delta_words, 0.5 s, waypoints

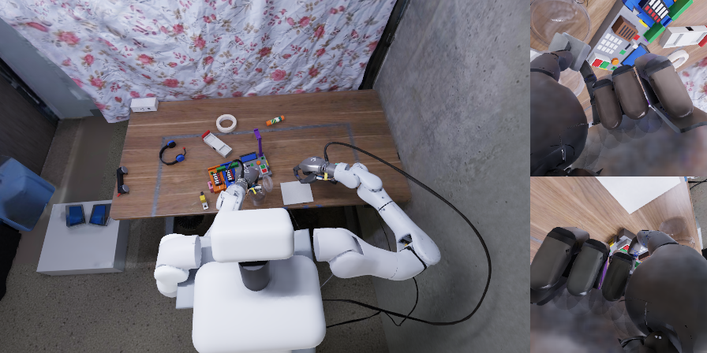R 132 1147 593, -32 94 -11, 32 0 -95, 0, tips -37 -152 228, -39 -159 232, -20 -140 138, -1 -142 133, 16 -149 128. L -54 1160 572, 0 100 2, -17 -2 99, 6, tips -78 154 209, -80 175 215, -43 152 124, -25 150 119, -8 162 112. Camera 1305, -1 88 47, 100 1 0

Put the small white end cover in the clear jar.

R right 0 tipaway 0r500500500 L right 1 down 6 near 3 tipaway 0 close 6t500499500i500500500l500500500
